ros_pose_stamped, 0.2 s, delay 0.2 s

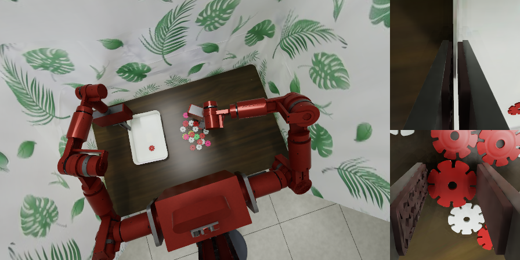R 350 -129 33, 0 3 -100, 60 80 3, 30. L 433 260 36, -35 -13 -93, -8 -98 16, 2. Camera 201 -28 926, 13 -5 -99, -30 -95 1
right_pose: {position: {x: 0.3499, y: -0.1288, z: 0.0325}, orientation: {x: -0.316, y: -0.949, z: -0.015, w: 0.003}}
right_gripper: {position: 0.0303}
left_pose: {position: {x: 0.4329, y: 0.2603, z: 0.0361}, orientation: {x: 0.980, y: -0.055, z: -0.176, w: 0.074}}
left_gripper: {position: 0.0024}

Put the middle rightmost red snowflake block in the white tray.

right_pose: {position: {x: 0.3453, y: -0.0607, z: 0.0858}, orientation: {x: -0.230, y: -0.963, z: -0.142, w: 0.026}}
right_gripper: {position: 0.0244}
left_pose: {position: {x: 0.4326, y: 0.2606, z: 0.0361}, orientation: {x: 0.980, y: -0.054, z: -0.176, w: 0.074}}
left_gripper: {position: 0.0000}
